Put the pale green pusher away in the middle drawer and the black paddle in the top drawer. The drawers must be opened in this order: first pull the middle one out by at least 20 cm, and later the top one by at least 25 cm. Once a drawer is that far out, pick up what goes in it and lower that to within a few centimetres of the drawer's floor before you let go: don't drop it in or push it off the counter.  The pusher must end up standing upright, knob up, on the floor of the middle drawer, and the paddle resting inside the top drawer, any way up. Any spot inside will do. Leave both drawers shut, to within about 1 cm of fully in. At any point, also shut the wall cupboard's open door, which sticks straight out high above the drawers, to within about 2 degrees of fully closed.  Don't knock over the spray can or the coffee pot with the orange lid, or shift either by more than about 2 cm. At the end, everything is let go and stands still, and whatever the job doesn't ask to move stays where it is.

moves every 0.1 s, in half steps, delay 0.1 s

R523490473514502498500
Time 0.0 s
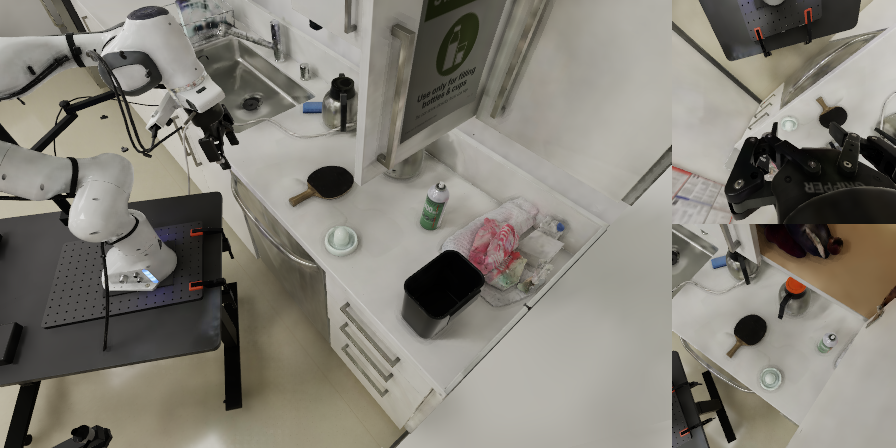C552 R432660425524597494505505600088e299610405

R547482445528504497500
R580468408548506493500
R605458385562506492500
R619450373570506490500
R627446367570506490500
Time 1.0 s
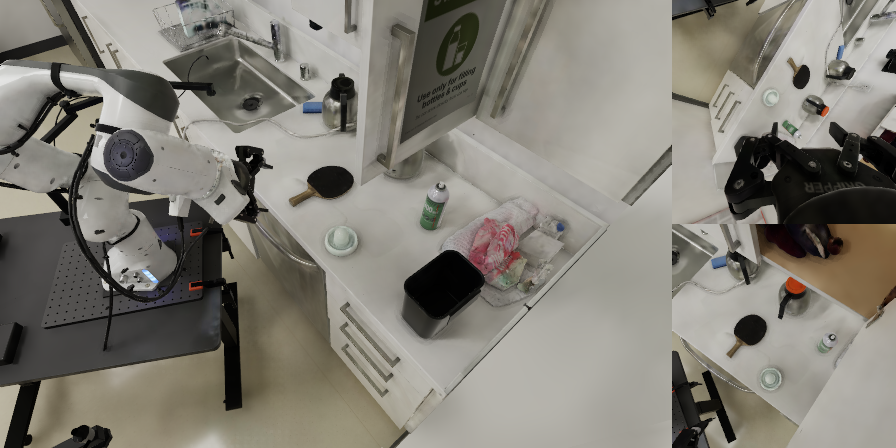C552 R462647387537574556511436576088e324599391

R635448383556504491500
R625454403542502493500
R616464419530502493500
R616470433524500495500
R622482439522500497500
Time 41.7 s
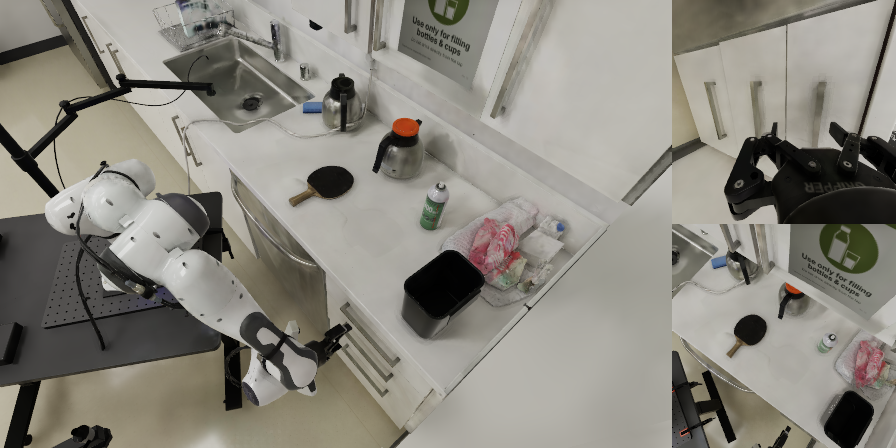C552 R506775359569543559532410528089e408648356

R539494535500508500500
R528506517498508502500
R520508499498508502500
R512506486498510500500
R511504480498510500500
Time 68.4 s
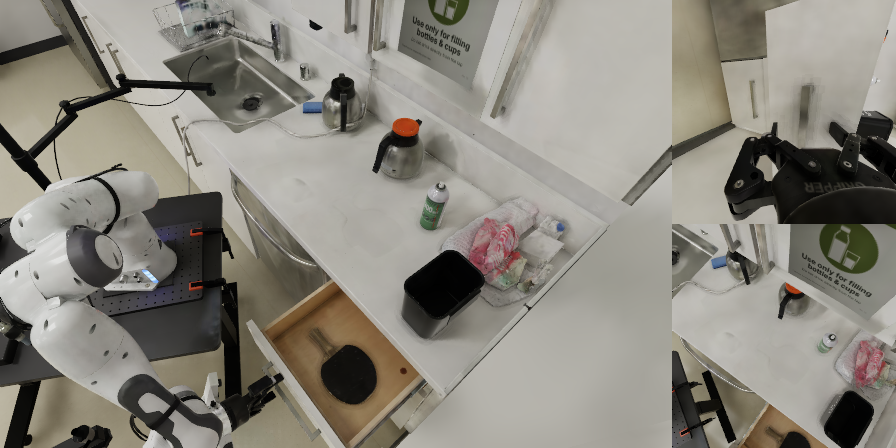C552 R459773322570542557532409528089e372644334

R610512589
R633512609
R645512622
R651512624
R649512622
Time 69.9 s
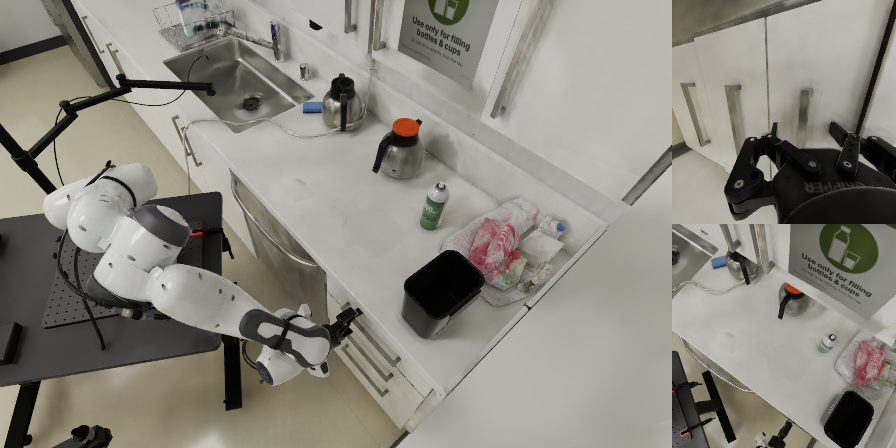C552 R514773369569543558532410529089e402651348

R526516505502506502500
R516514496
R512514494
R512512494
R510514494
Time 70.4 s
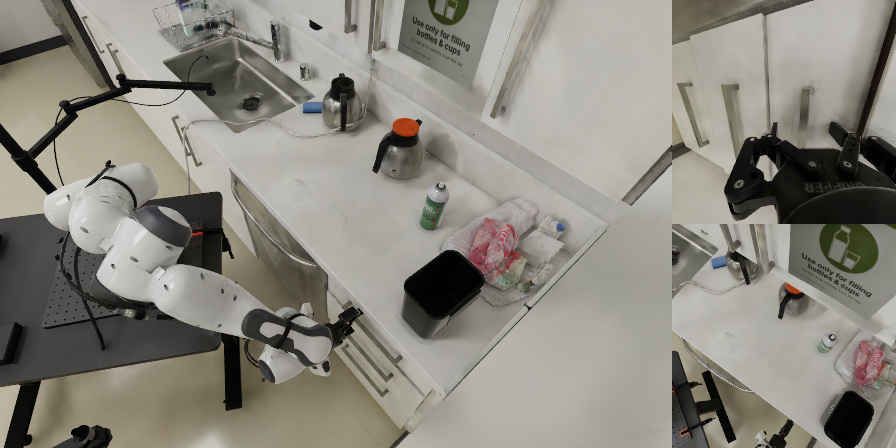C552 R515773369570543558532410528089e402652348

R510514496
R510514496
R510514496
R510512496
R508508498
R508502500
R506498500
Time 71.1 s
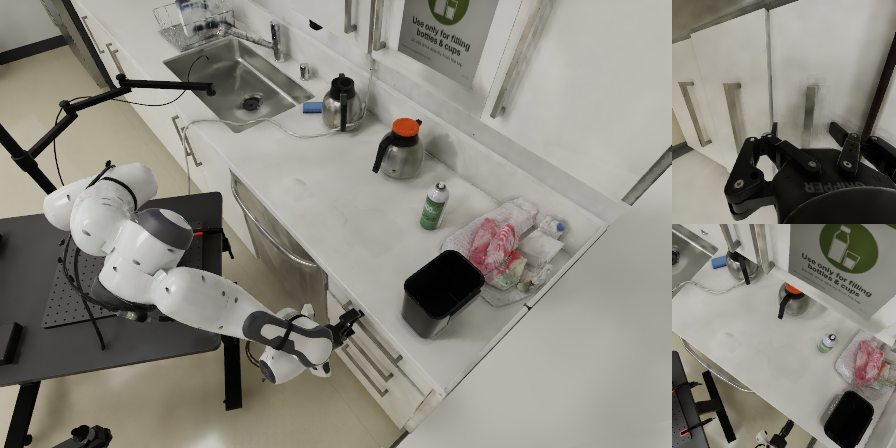C552 R516775369570543557533410528089e402653348

R506496500
R506496502
R477480479
R449466457
R408446426
R368428407
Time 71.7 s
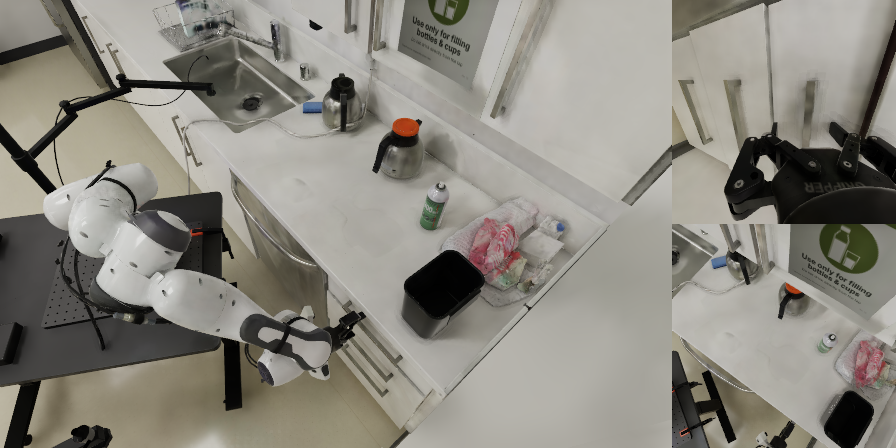C552 R515774365572543555533409527089e400652346

R356422414502494500500
R358426428502492502500
R391448465500490506500
R424468498500488508500
R452482519500488508500
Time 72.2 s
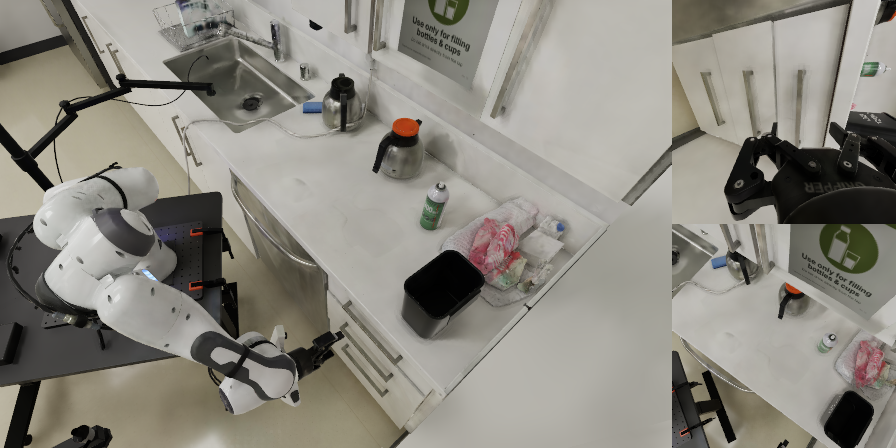C552 R499764347575540553531408525089e387643341

R465490525500488506500
R467492521500490506500
R468494515500490506500
R472492509500492506500
R480492503498496504500
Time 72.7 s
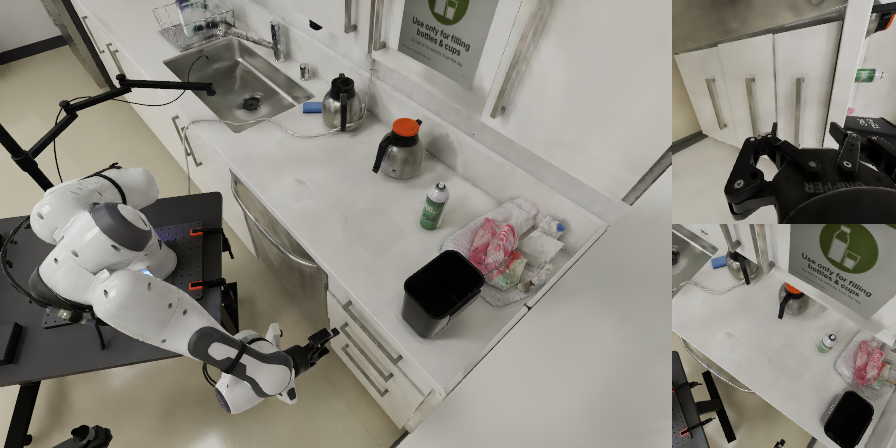C552 R495763350572541556532409525089e386640342

R490494502
R496498502
hold
R502504500
R504504500
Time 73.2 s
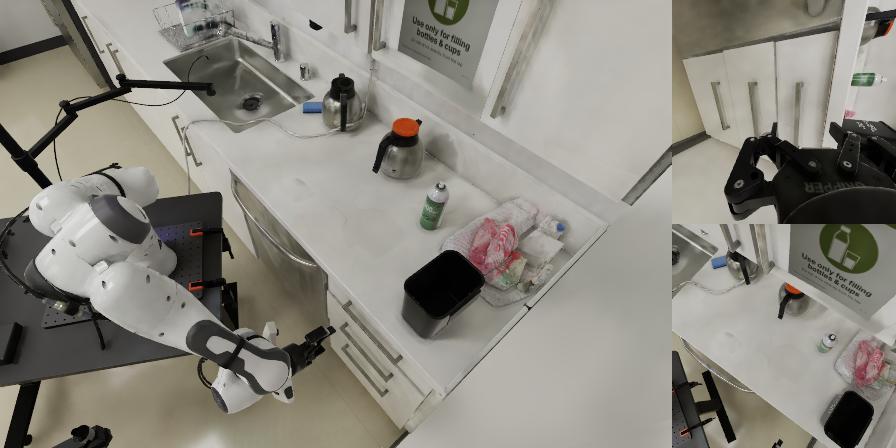C552 R493762350570543557533410527089e386637344

R504504498
R504504498
R504504498
R504504498
R504504498
R504504498
R504504498
R506502496
R506502496
R506500494
R506500494
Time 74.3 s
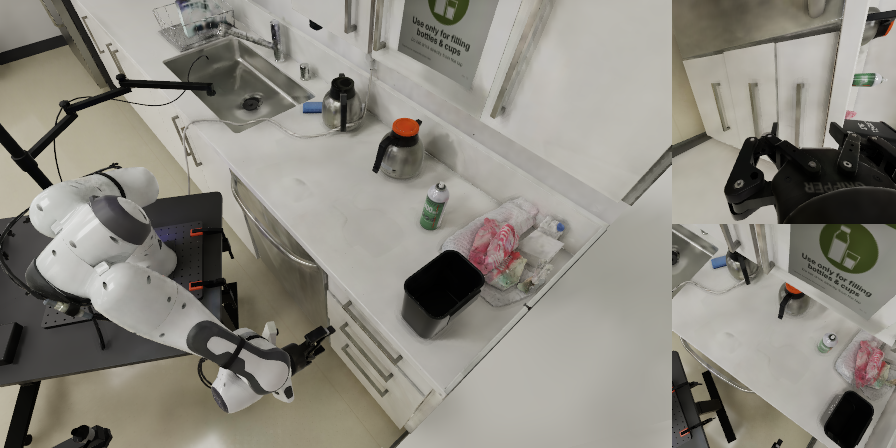C552 R493762351570543557533410527089e386637344

R504498496
hold
hold
hold
hold
hold
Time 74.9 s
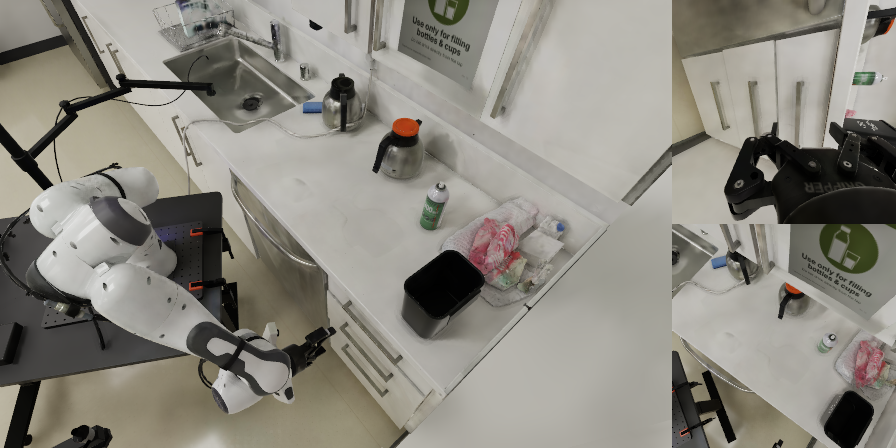C552 R493762350571542557533409527089e387638344

hold
hold
hold
hold
hold
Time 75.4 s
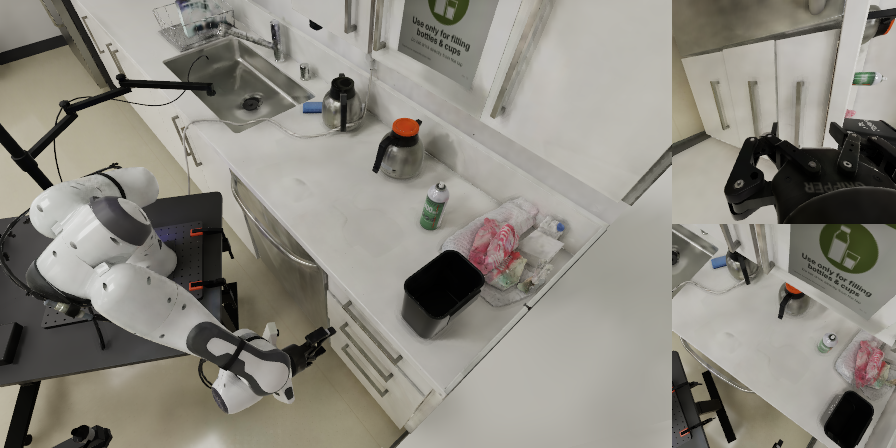C552 R493762350571542557533409527089e387638344

hold
hold
hold
hold
hold
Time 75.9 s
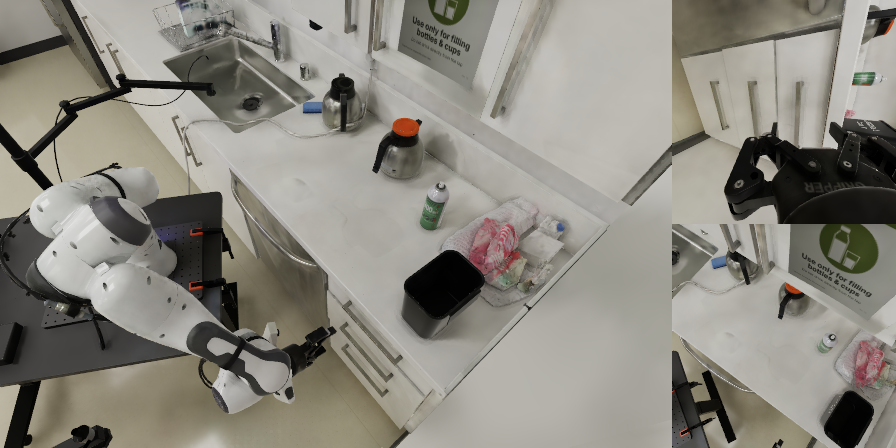C552 R494762350571542557533409527089e387638344

done
